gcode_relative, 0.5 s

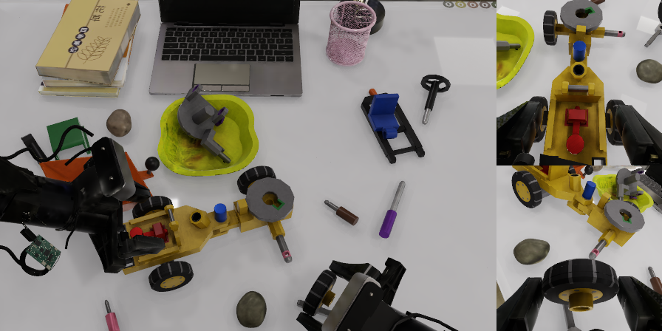R 237 -141 78, 62 60 -51, 77 -57 28, 63. L 335 98 114, 22 -66 -72, -95 -32 0, 64. Camera 6 -37 726, 56 -1 -83, -1 -100 0

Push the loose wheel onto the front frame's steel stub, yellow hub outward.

T1 G91 G1 X-0.4 Y0.2 Z-0.6 A-0.2 B0.1 C0.0 S22.3
T2 G91 G1 X0.0 Y0.0 Z0.0 A0.0 B0.0 C0.0 S63.6
